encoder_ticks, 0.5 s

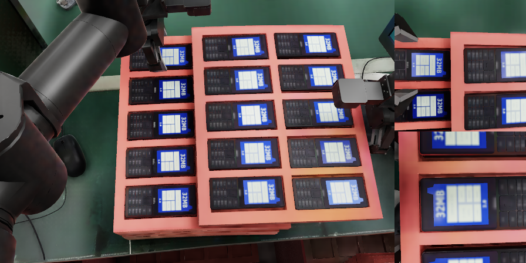R joints -38 -61 58 -99 6 32 68, 424 -327 139, 1 17 -99, 100 -4 0, 107. L joints -73 5 -82 -36 0 25 -72, 597 71 191, -1 -17 -99, -100 4 1, 77. Camera 159 27 914, 34 -2 -94, -7 -100 0
1618,1354,2707,926,2114,2407,2824,107,1220,2105,1114,1643,2051,2331,1231,77

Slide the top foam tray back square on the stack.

1618,1354,2707,926,2114,2407,2824,107,1218,2419,1127,1162,2061,2502,1191,104
